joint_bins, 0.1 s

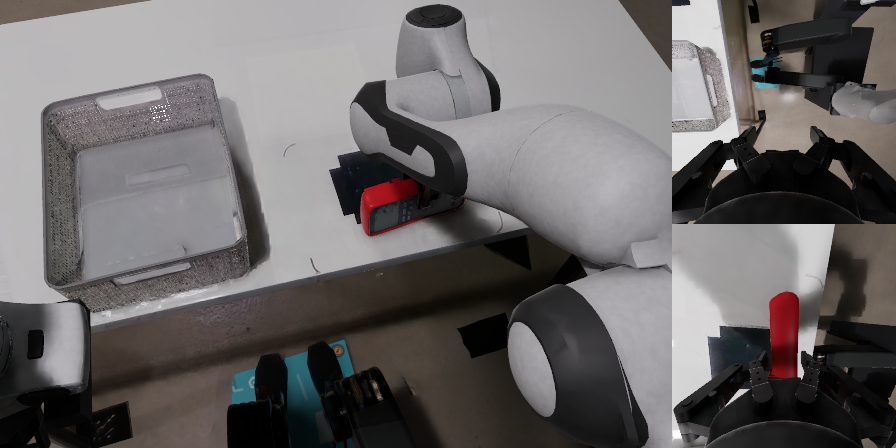R joints 2 35 0 -90 -1 118 41, 670 -226 76, -11 -2 -99, -99 -13 11, 53. L joints 0 -43 0 -144 1 101 44, 327 256 318, 0 1 -100, -100 -2 0, 85. Camera 148 20 901, 50 -11 -86, -21 -98 0

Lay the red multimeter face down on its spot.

128 128 128 128 128 128 128 37 128 128 128 128 128 128 128 255
